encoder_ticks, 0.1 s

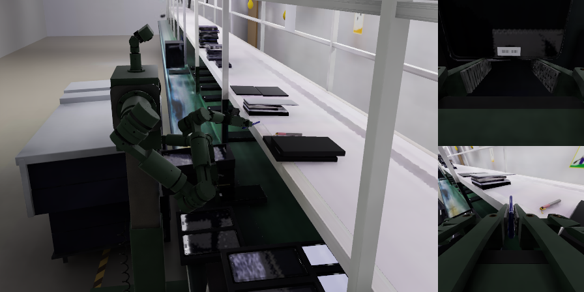R joints 138 -89 29 118 11 -73 -143, 462 8 530, 64 69 -34, 73 -69 -1, 9. L joints -83 -94 121 -99 11 88 -30, 367 315 23, 13 -1 -99, -1 -100 0, 73. Camera 78 -1768 1087, 13 93 -34, 99 -14 0
3619,1039,2379,3389,2175,1221,418,9,1104,982,3428,926,2168,3047,1708,73

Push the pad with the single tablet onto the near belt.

3549,1149,2405,3488,2213,1261,375,0,1049,975,3417,977,2145,3042,1714,74
